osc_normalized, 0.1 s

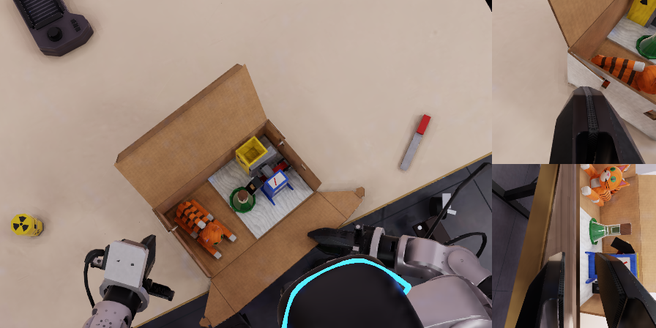R 141 -67 35, 55 75 -37, 44 12 89, 24. L 240 174 89, 62 -52 -59, -64 -77 2, 0. Camera 123 67 918, 20 -9 -98, -41 -91 0

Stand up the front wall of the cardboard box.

[0.000, -0.001, -0.004, 0.005, 0.003, 0.003, 1.00, 0.000, 0.000, 0.000, 0.000, 0.000, 0.000, 1.00]
